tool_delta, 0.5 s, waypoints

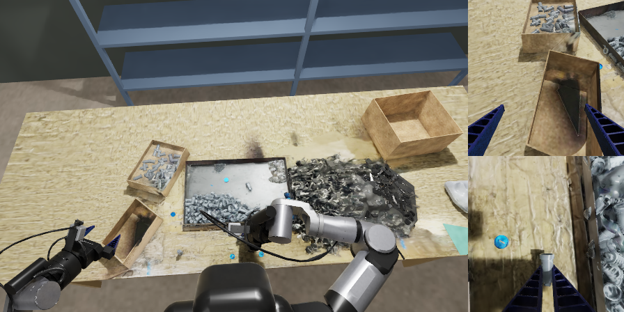R 4 1078 239, -47 88 1, 1 0 100, 13. L -470 972 239, 26 59 76, 95 -2 -31, 103. Camera 1105, -2 88 48, 100 2 0

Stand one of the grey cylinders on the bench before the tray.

R497500510500501499496
